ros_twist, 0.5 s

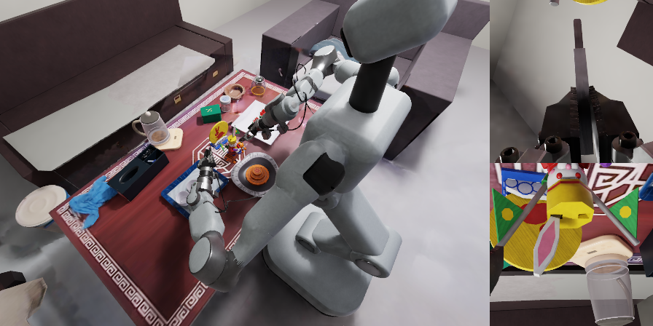R 418 -7 234, 62 20 -76, -23 97 7, 99. L 499 159 216, 64 -77 -1, 68 58 -45, 7. Camera -49 535 1035, 36 -43 -83, -76 -65 0

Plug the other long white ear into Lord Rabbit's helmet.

right_twist: {linear: {x: -0.010, y: 0.008, z: -0.002}, angular: {x: -0.06, y: -0.01, z: 0.01}}
right_gripper: {position: 0.100}
left_twist: {linear: {x: -0.012, y: -0.094, z: 0.021}, angular: {x: 0.43, y: -0.21, z: -0.52}}
left_gripper: {position: 0.000}
